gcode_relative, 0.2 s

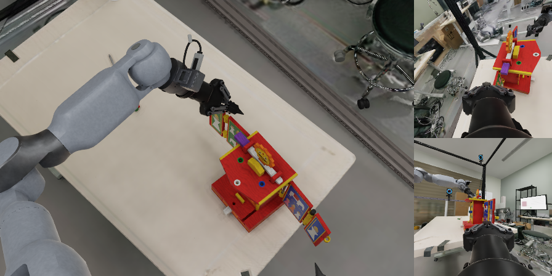R 459 -5 92, 42 90 14, 90 -43 4, 0. L 567 376 199, 50 -51 -70, -86 -38 -34, 0. Camera 106 -6 1335, 28 31 -91, 74 -67 0

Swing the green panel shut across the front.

T1 G91 G1 X3.2 Y-6.3 Z8.2 A0.1 B1.7 C-0.4 S0.0
T2 G91 G1 X10.2 Y-1.0 Z-12.4 A2.3 B0.9 C-0.1 S0.0
